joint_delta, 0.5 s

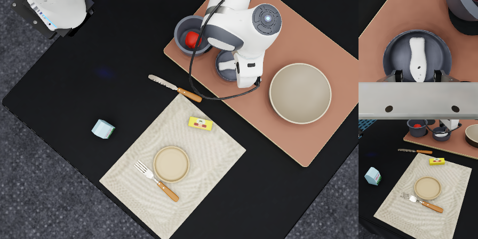R joints 18 36 3 -107 -2 142 22, 597 222 74, -1 0 -100, -70 71 1, 49. Camera 625 -98 880, -6 6 -100, 77 64 -1

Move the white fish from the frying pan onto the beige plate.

R504539496508493532506499
